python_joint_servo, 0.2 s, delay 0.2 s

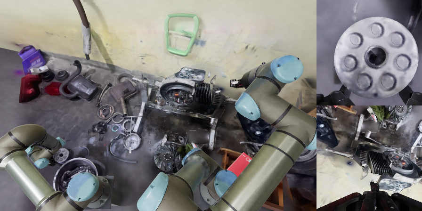R joints 46 -128 111 -96 -70 -42, 373 -364 909, 49 0 -87, -3 100 -2, 0. L joints 140 -3 80 -163 -99 -62, 305 821 24, 6 -16 -99, -92 -40 0, 81. Camera -114 -8 1547, 52 -1 -85, -1 -100 0
right.servo_j([0.794, -2.228, 1.935, -1.676, -1.230, -0.728])
right.gripper.move(0.000)
left.servo_j([2.443, -0.055, 1.403, -2.853, -1.728, -1.089])
left.gripper.move(0.081)

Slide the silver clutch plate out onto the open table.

left.servo_j([2.435, -0.058, 1.412, -2.861, -1.731, -1.096])
left.gripper.move(0.080)
